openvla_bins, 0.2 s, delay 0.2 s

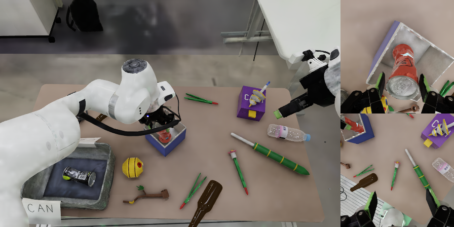R 337 -11 712, -29 33 90, 83 -37 41, 88. L -41 57 947, 17 55 82, 96 11 -27, 65. Camera 952, 0 -51 -86

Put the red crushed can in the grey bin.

128 128 128 128 128 128 255 128 128 128 128 128 128 32
